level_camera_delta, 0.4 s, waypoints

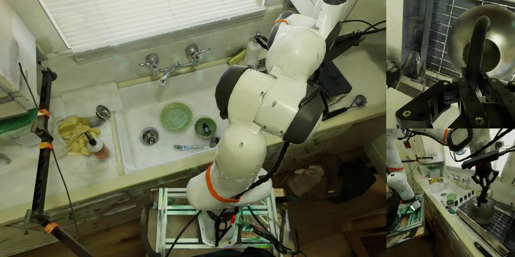R 482 774 714, 26 94 22, -81 33 -47, 19. Camera 1075, 0 89 45, 100 0 0

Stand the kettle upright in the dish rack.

R501505500501499500482
